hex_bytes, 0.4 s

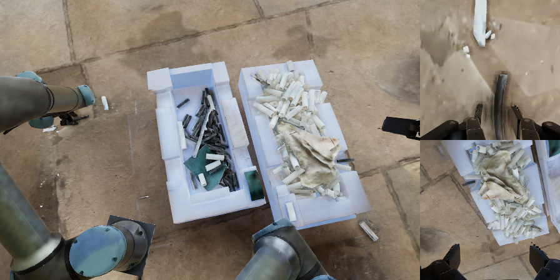R 400 462 190, 9 88 47, -98 -2 21, 88. L -630 1038 477, 0 100 0, -20 0 98, 38. Camera 1056, 0 94 34, 100 0 0

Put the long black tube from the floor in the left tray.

8008008008008008000008047FB81480380081BFF5
